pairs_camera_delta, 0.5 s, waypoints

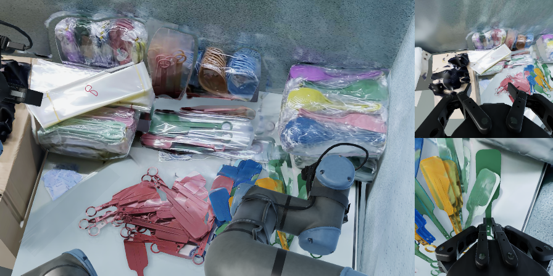R 261 221 1516, 1 50 87, 100 -2 0, 14. L -377 -85 1234, 14 5 99, 97 21 -14, 88. Camera 1438, 0 -50 -87

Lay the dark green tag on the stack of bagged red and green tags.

R: position x=-5 y=+3 z=-22 rotation rx=-0.9 ry=+22.4 rz=-13.6 grip=-14
